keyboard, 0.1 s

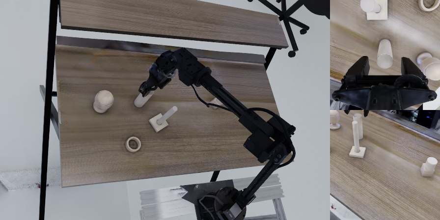R 261 670 387, 0 100 0, -80 0 -60, 51. Camera 779, 37 83 41, 91 -41 0

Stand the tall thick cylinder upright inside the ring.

> f5 w1
